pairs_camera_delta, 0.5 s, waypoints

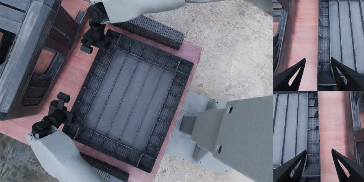R -188 -180 888, -21 59 78, -91 -40 5, 72. L -293 65 858, 20 -40 90, 93 38 -4, 73. Camera 967, -1 -11 -99

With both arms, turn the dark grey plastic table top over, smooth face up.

R: position x=-4 y=+3 z=+0 rotation rx=+0.1 ry=+0.0 rz=-0.6 grip=-2 | L: position x=-1 y=-4 z=+1 rotation rx=+0.0 ry=+0.0 rz=+0.5 grip=-2
